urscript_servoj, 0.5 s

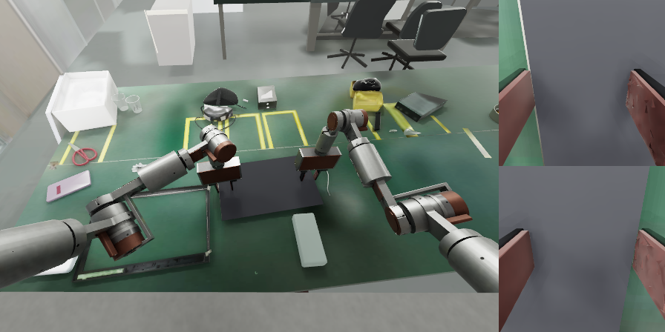R joints 149 -86 -110 -43 23 99 3, 591 -253 34, -2 6 -100, 14 -99 -7, 52. L joints -127 -101 145 -63 -25 91 -64, 538 97 28, 1 -6 -100, 18 -98 6, 51. Torso joints 27. Base. Camera 64 0 777, 62 0 -79, 0 -100 1
servoj([2.5984, -1.4995, -1.9236, -0.7432, 0.4091, 1.7338, 0.0562]) # right
rq_move(96) # right
servoj([-2.2089, -1.7686, 2.5252, -1.1041, -0.4400, 1.5849, -1.1145]) # left
rq_move(100) # left
set_torso([0.027])
set_base([0.000, 0.000, 0.0000])

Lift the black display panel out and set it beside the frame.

servoj([2.5859, -1.5142, -1.8861, -0.7283, 0.3698, 1.7179, 0.0358]) # right
rq_move(107) # right
servoj([-2.2138, -1.7596, 2.5501, -1.0910, -0.4622, 1.5556, -1.1246]) # left
rq_move(108) # left
set_base([0.000, 0.000, 0.0001])
